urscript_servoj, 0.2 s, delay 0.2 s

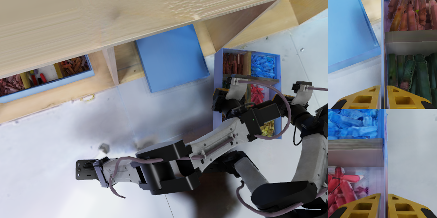R joints -50 70 45 -33 -30 -36, 252 -401 122, 68 -3 -73, -7 -100 -3, 4. L joints -69 119 99 -49 -38 -57, 269 -173 119, 68 -3 -73, -7 -100 -2, 4. Camera 137 154 784, 10 -18 -98, -2 -98 18
servoj([-0.8723, 1.2189, 0.7857, -0.5816, -0.5153, -0.6370]) # right
rq_move(244) # right
servoj([-1.1957, 2.0832, 1.7364, -0.8631, -0.6705, -0.9928]) # left
rq_move(244) # left

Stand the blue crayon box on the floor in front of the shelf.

servoj([-0.9597, 1.3375, 0.7725, -0.3893, -0.6446, -0.7378]) # right
rq_move(255) # right
servoj([-1.2295, 2.1768, 1.8443, -0.8000, -0.7856, -1.0429]) # left
rq_move(255) # left
